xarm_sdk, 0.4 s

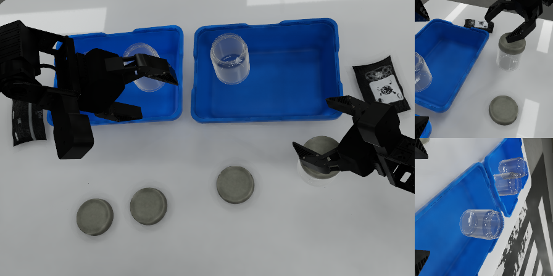R 405 -247 139, 54 71 -46, 80 -60 -1, 100. L 404 -18 259, 11 -60 -79, -30 74 -61, 100. Camera 148 -190 841, 30 17 -94, 3 -99 -16
right.set_servo_cartesian([405.3, -246.6, 139.4, -179.4, -62.9, 52.2])
right.set_gripper_position(850)
left.set_servo_cartesian([404.2, -17.9, 258.6, -142.6, -5.5, -162.4])
left.set_gripper_position(850)

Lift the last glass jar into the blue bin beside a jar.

right.set_servo_cartesian([333.1, -327.1, 112.1, -179.3, -62.9, 66.6])
right.set_gripper_position(847)
left.set_servo_cartesian([405.3, -16.3, 260.0, -142.7, -4.8, -163.5])
